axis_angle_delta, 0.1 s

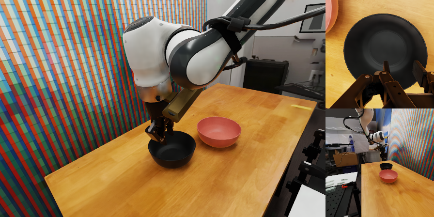R 539 395 120, 6 -20 -98, -26 94 -21, 42. Camera 177 685 454, 71 -55 -44, -64 -76 -8

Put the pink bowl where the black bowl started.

position: -4.3 -9.1 0.1; rotation: 0.92 0.39 0.00 4.3; gripper: 4.2
